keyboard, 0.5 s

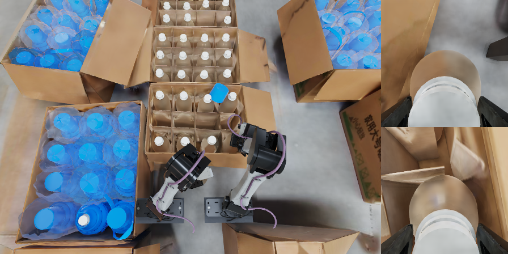R 279 1014 283, 7 90 42, 98 0 -17, 57. L 53 1036 91, 39 91 14, 29 3 -96, 58. Camera 1388, 1 94 33, 100 -1 0

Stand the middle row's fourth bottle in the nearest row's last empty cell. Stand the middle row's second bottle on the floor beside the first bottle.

R> f12 x40 L> f11 x40
